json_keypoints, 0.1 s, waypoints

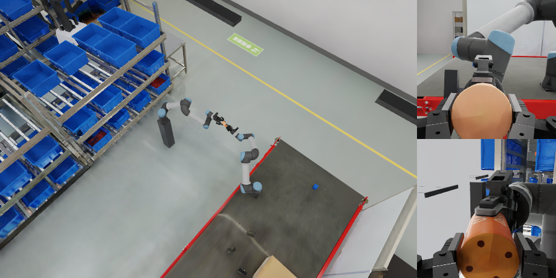R 403 -15 285, -3 95 30, -1 30 -95, 44. L 400 28 298, 4 -100 -1, -100 -4 0, 44. Camera -1248 -1064 3416, 37 31 -88, 65 -76 1
{"right": {"points": [406.6, -129.6, 248.6, 403.4, -25.0, 315.7, 402.8, -5.5, 254.3]}, "left": {"points": [395.3, 147.8, 299.3, 368.0, 26.7, 298.5, 431.6, 29.1, 298.5]}}

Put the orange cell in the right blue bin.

{"right": {"points": [406.8, -128.8, 248.4, 403.2, -30.9, 335.3, 401.9, 1.4, 235.9]}, "left": {"points": [395.7, 147.8, 301.8, 387.9, 27.5, 300.5, 411.7, 28.3, 300.5]}}
